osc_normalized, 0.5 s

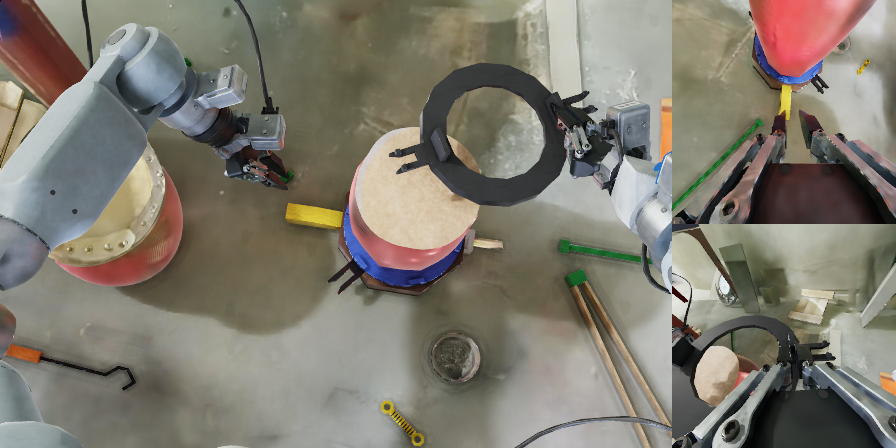R 548 -169 335, 71 49 -51, 51 -85 -12, 7. L 438 175 160, -12 -54 -83, -97 -11 22, 18. Camera 133 39 1247, 23 4 -97, 18 -98 0

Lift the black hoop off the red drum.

[0.185, -0.376, -0.111, 0.054, 0.067, -0.350, 1.00, -0.113, -0.064, 0.112, -0.230, 0.149, 0.273, 0.65]
